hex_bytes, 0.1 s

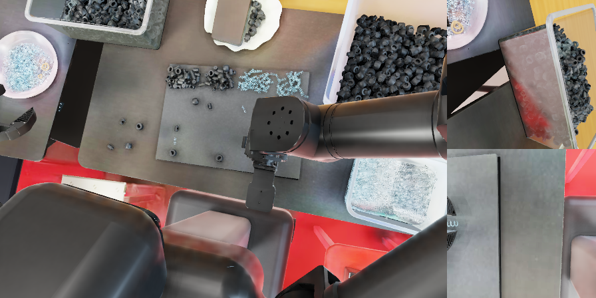R -26 819 77, 0 100 -1, -99 0 15, 14. L -580 724 203, 46 57 68, 83 1 -56, 94. Camera 850, -16 98 10, 99 16 0

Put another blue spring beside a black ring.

7D68097CD8007FD8FBD63800800800800800800000
